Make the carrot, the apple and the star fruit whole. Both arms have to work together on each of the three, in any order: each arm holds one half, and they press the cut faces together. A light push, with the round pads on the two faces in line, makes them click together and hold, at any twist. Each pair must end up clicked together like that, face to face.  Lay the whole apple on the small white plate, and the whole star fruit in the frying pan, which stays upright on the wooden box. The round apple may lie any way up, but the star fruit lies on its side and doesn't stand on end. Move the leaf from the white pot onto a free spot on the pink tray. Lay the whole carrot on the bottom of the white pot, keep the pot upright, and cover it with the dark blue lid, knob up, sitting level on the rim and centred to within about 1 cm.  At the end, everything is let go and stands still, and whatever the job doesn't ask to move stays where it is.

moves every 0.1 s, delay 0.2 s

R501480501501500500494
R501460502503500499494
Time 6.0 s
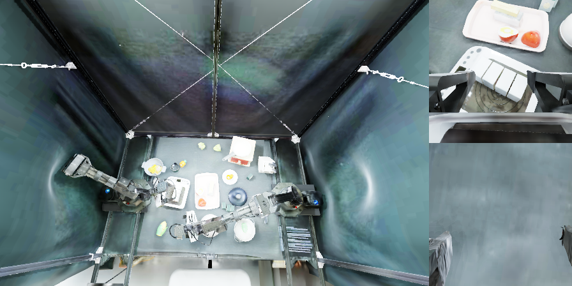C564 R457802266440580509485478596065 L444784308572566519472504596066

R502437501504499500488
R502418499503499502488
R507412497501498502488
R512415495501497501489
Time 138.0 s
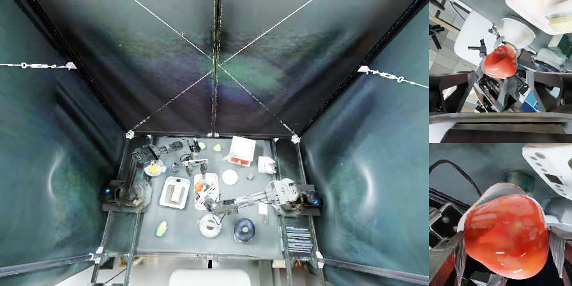C564 R479775314463572559433523430047 L478773322515532407416454471064

R524502522500501489500 L476493500514503494500
R528503526500501488500 L477494497514503495500
R532504527499501487500 L476497497514502496500
R535506524498500485500 L474500495515502496500
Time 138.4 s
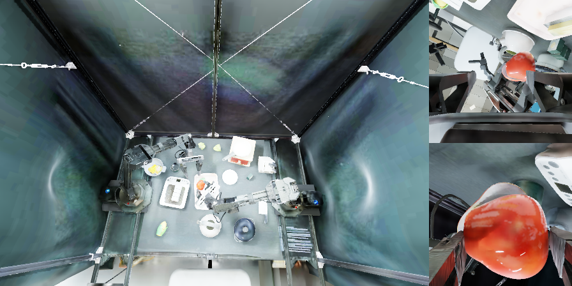C564 R483775317468574559435528430047 L470770325514544412413464468064

R536506522498500485500 L474501495514503496500
R539508521497499485500 L473502495514504495500
R541509519496499484500 L473504495515504495500
R538508518495499485500 L474504494514504496500
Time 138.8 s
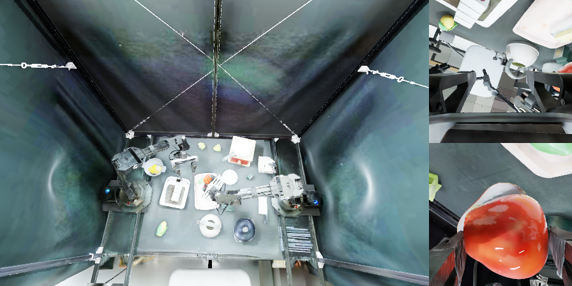C564 R493777326480579558441537429047 L462771322513557419409474467064

R540509516494499485500 L473505495514505496500
R542510514494498484500 L472508495514506496500
R540509512494498486500 L474508496513505496500
R541512510493498486500 L484505497508503498500
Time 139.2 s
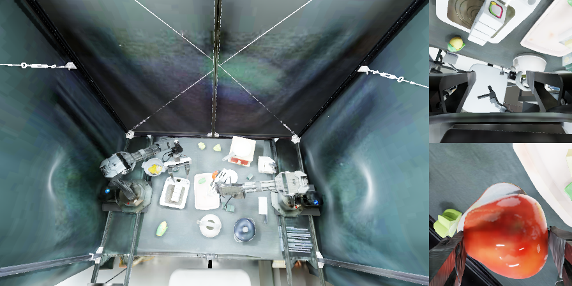C564 R505779332493585553450543425047 L453772320513569429406485469064

R539513508492498486500 L493503500504501499500
R537513507493498487500 L498502501
R529511504495499490500
R522514502496499493500 L499501501
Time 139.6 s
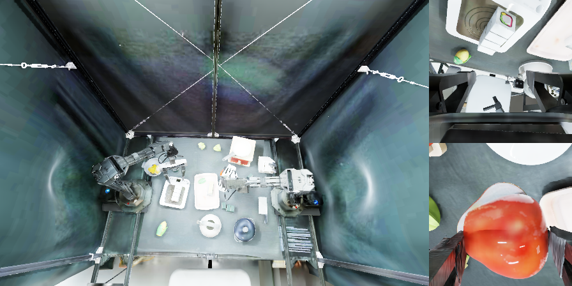C564 R518781336504589546459543420047 L448774319513574434405490471064

R516517500497499495500
R512517500498499496500
R511516500498500496500
R509514499498500496500
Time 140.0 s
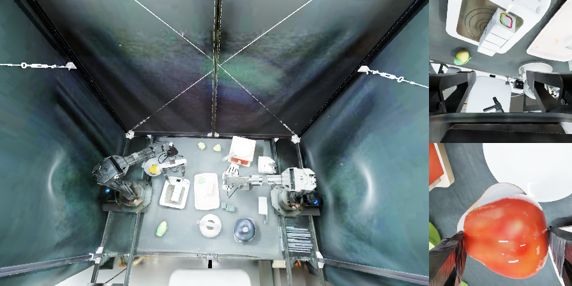C564 R523785337509590542463542417047 L448774319513575435405490471064

R509514500498500496500
R510515499498499496500
R510516499498500495500
R509515499498500496500
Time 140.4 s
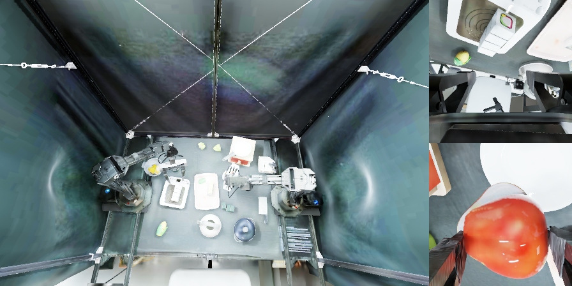C564 R524787337509591541464542417047 L448774319513575435405490471064

R509513500499500496500
R508511500499500496500
R507508500499500496500
R507509499499500496500
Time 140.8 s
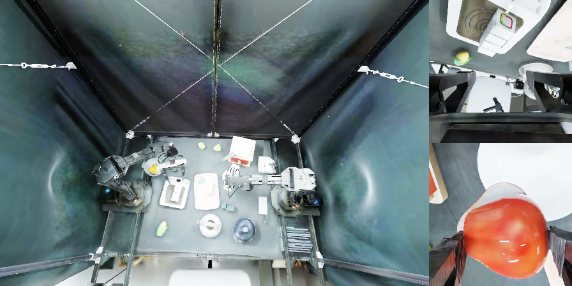C564 R525789337510591540464541416047 L448774319513575435405490471064

R506508499499500497500
R507508499499500497500
R507508499499500497500
R507508499499500496500
R507507499499500497500
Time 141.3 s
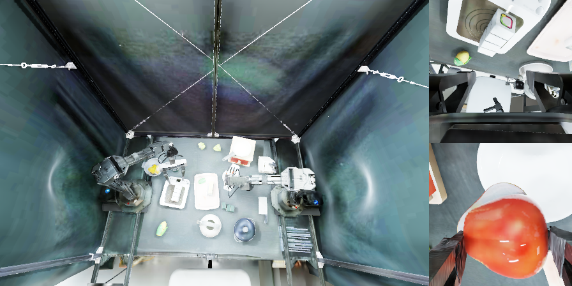C564 R525789337510591540465541416047 L448774319512575435405490471064

R507507499499501497500
R507507500500501496500
R507507499500500496500
R506507499499500497500
R505507498
R506507499499500497500
R506507499
R505507499
R505507500
R506507499
R506507499
R506507499
R508516498498500493500
R510524498498501490500
R509521498498501491500
